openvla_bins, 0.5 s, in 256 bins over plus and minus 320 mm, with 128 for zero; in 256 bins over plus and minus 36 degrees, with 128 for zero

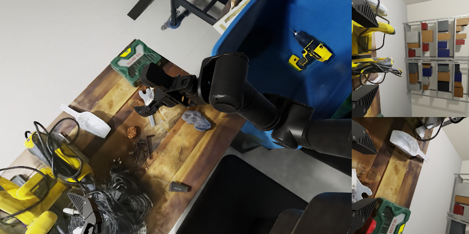R -124 -71 718, -70 3 72, 24 -93 28, 88. L -282 201 456, -69 -55 47, 70 -69 21, 108. Camera 764, 0 -30 -95

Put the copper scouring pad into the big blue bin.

118 163 129 123 135 91 163 128 128 128 128 128 128 255
